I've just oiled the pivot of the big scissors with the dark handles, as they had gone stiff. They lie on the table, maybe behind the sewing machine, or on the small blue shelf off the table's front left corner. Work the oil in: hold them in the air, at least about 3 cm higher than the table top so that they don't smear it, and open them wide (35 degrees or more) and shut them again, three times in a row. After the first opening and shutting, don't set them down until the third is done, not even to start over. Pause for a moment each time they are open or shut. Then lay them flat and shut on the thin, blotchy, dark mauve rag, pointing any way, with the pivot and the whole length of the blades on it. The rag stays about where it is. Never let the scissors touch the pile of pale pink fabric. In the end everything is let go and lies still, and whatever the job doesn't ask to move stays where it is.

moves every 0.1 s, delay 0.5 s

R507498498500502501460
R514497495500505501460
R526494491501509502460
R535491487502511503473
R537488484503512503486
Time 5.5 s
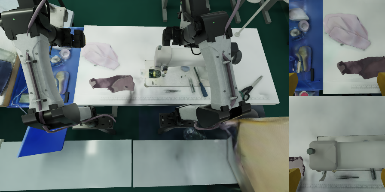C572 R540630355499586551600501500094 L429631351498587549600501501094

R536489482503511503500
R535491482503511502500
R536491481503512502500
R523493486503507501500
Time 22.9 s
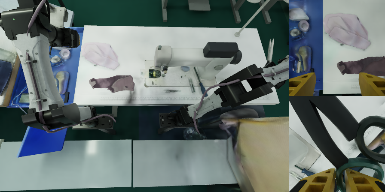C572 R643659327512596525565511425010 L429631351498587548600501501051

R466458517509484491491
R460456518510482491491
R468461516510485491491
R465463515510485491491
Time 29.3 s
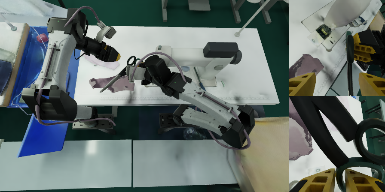C572 R498663341446558560509433573010 L476645344575566509556445437051

R502504498 L506500498499502496500
R502504498 L505501498499502497500
R501503498 L504501498499502497500
L503500500
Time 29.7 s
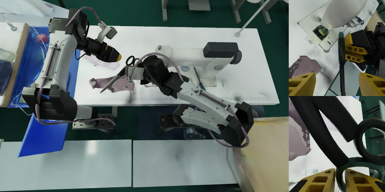C572 R497665342446558561507431572010 L477645344576564507553444436051

R500498499
R500498499
R500498499
hold
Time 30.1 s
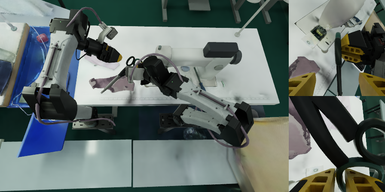C572 R497666342447559561506431572010 L478645344578563506551443436051

hold
hold
hold
L505504500
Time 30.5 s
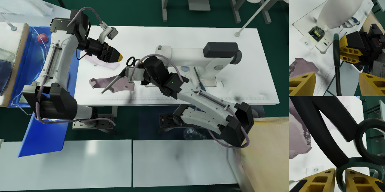C572 R497666342447558561506430571010 L479645344579561505549442436051

L510509501
L515512499
L515511498498498501500
L513508497497497501500
L509505497498496502500
L506504498498496502500
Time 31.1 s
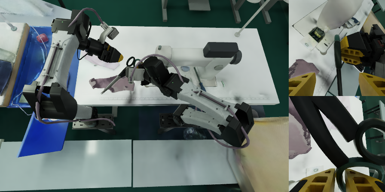C572 R497666342447558561506430571010 L480646344579561505549443434051

L504503498499497502500
L503503499499497502500
L503503500500497502500
L504502500500497502500
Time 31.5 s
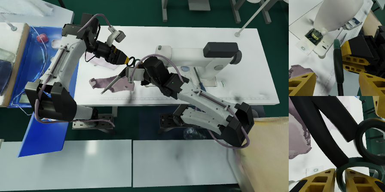C572 R497666342447558561506430571010 L486651344580560503547442433051

L503502499500497502500
L500500499500497502500
L498498499500497502500
L497496500501497501500
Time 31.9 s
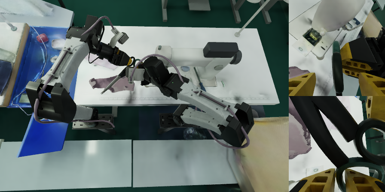C572 R497666342447558561506430571010 L489653344580560503547441434051

L497496500502498501500
L497496500502498501500
L497496500502498501500
L497497500
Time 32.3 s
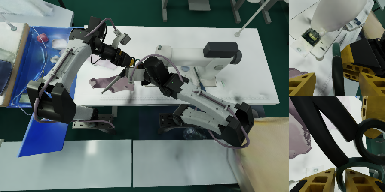C572 R497666342446558561506430571010 L490655344579561502548440435051

L498499501
L498501501
hold
hold
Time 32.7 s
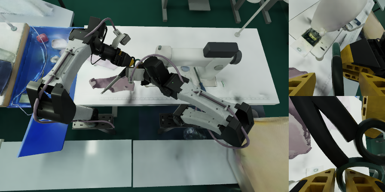C572 R497666342446558561506430571010 L490654344579561503548441435051

hold
hold
L500499500500500500460
L500499500500500500460
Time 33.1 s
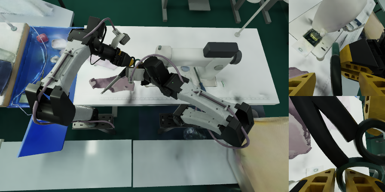C572 R497666342446558561506430571010 L490654344579561505549442435051

L500499500500500500471
L500500500500500500487
L500500500501501500489
L500500500502501500489
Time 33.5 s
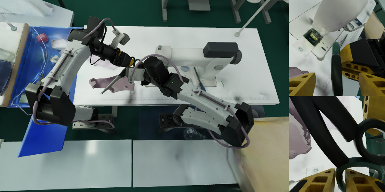C572 R497666342446558561506430571010 L490654344579562505549442435040

L500499500502501500489
hold
hold
hold
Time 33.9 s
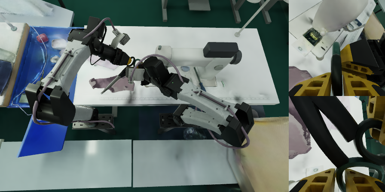C572 R497666342447558561506430571010 L490654344579561505550441437012

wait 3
R501503498498502503491 L498497501503499498490
R502506496496505506491 L496495501505496495490
R502510492492509510491 L493492501507493491490
R501513490489510513491 L490490500507490488490
R500511491490508511491 L492493500504492491490
R500510491490508510491 L493495500501493492490
R500510491491508509491 L494496500500493492490
R499509492491508510491 L493496500501493491490
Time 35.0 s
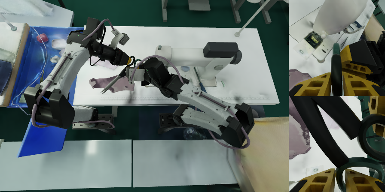C572 R498666341447557563510430571010 L489653344581558509549443434012

R499508493492507509491 L494495501500493493490
R499508493492507509491 L494496501500493493490
R499508492492507509491 L494497501500493492490
R498507492492506508491 L494497500499494492490
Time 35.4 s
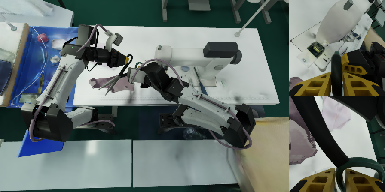C572 R498669339447556564522437574010 L487650344585549521549444433012

R498505494494504506491 L496499500497496495490
R498503497496502504491 L498500501496498497490
R499502498497501502491 L499501502496499498490
R499502498 L499501502496499498490
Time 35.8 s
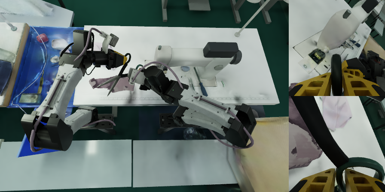C572 R498671337447555564533443576010 L485649344586541530549445432012

R499502498 L499501502496499498490
R499501499 L499501501496499498490
L499501501496499498490
L499501501496499498490
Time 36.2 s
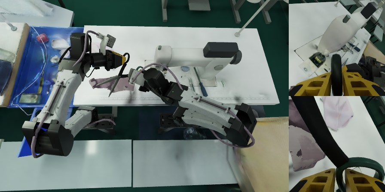C572 R498672336447555564537448576010 L484648344587537533549445433012

L500501501497499498490
hold
hold
hold
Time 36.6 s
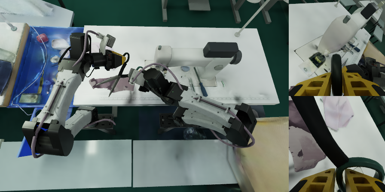C572 R498673336447555564539449577010 L484648344587537534549444433012

hold
hold
hold
hold
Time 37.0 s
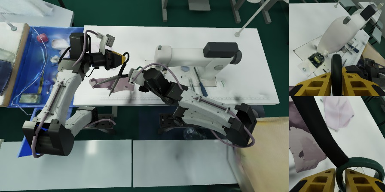C572 R498673336446556564540450577010 L484648344587536533549443434012

R500496503503497497491 L503503500497503504490
R500493506506494493491 L506505501495506507490
R499486510510490489491 L510504502494510511490
R500478515513489488491 L512498505497511513490
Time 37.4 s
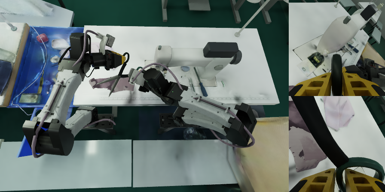C572 R498673336447556563540450577010 L484648344587536533549442435012

R500479514513491490491 L509494505501509510490
R499480513513492491491 L508495504501509509490
R498481511511492491491 L507497503500508510490
R499481512511492491491 L507497504500508509490
R499483511510493492491 L506496504501507508490
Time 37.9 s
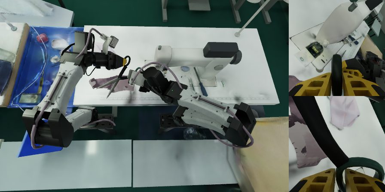C572 R498674336445559559529447580010 L485653343586546522549437439012

R499483510510493492491 L506497503501507508490
R499483509510493492491 L506498502501507508490
R498484509509494492491 L506498503501507508490
R499486508507496495491 L504496503503505506490
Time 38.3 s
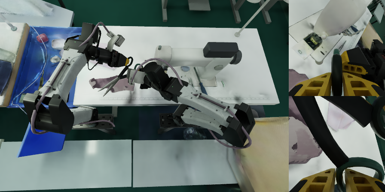C572 R497670338446559560517438577010 L488654343583555511549438439012

R499488506506497496491 L502495503504504505490
R499490505506497497491 L502498500503503504490
R499491504506497497491 L502498501504503504490
R499492504505497497491 L502499500504503504490
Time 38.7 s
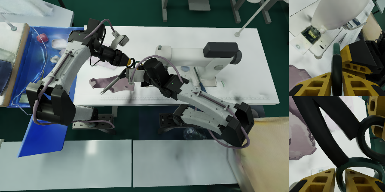C572 R497668340446559559507433574010 L490656343579561502549438439012

R499492503505497497491 L501499500503503504490
R498492503505497497491 L501499500503502504490
R498493502504498498491 L501499500503502502490
R498495501503498499491 L501501499
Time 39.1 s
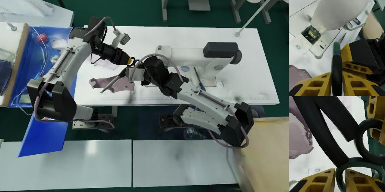C572 R497667341446559560506432573010 L490655344579561501549438438012

R497495500 L501501498
R497496500 L501501498
R497495499
R497495499
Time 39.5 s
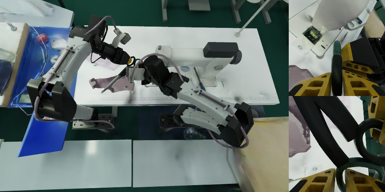C572 R498666342447559561503429571010 L490654344577563502550441437012

R497495499
R497495499
R498499497497503506491 L498497499502497496490
R499503494494506509491 L496494500504494493490
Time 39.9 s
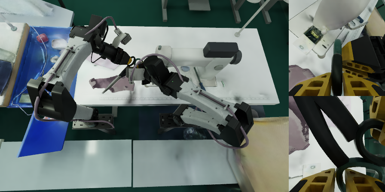C572 R498666343448559562501428570010 L490655344577564502550442435012

R500508490490510514491 L492490500508490488490
R501513487487514519491 L489486501509487484490
R500515486486513520491 L491489500505490486490
R499517485484513520491 L491493499502491487490
R499518485484512519491 L492495500501491487490
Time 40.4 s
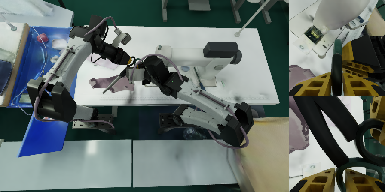C572 R498666343448559562500428569010 L490655344577564503550443435012

R498517484485512518491 L491495499501491487490
R498515485486510518491 L492494499500492488490
R497516485486510517491 L492496499499493489490
R497517484486509516491 L492498499499493489490
